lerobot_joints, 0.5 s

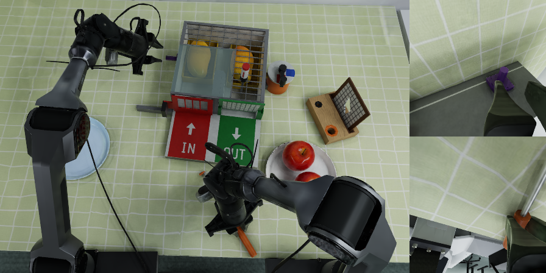R joints 58 107 -57 10 62 20, 96 -78 15, -33 -22 -92, 53 -84 1, 16. L joints -6 136 -121 -35 58 -69, 561 157 79, 33 -49 -80, 90 -9 43, 31. Camera -6 0 850, 38 2 -92, 4 -100 0
{"right_j1.pos": 57.8, "right_j2.pos": 106.5, "right_j3.pos": -56.5, "right_j4.pos": 10.1, "right_j5.pos": 62.5, "right_j6.pos": 20.2, "right_grip.pos": 16, "left_j1.pos": -5.9, "left_j2.pos": 135.9, "left_j3.pos": -120.5, "left_j4.pos": -34.8, "left_j5.pos": 57.5, "left_j6.pos": -68.6, "left_grip.pos": 31}

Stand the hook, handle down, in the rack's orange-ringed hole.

{"right_j1.pos": 54.6, "right_j2.pos": 95.5, "right_j3.pos": -57.1, "right_j4.pos": 8.6, "right_j5.pos": 64.7, "right_j6.pos": 24.3, "right_grip.pos": 0, "left_j1.pos": -5.9, "left_j2.pos": 135.9, "left_j3.pos": -120.5, "left_j4.pos": -34.8, "left_j5.pos": 57.5, "left_j6.pos": -68.6, "left_grip.pos": 32}
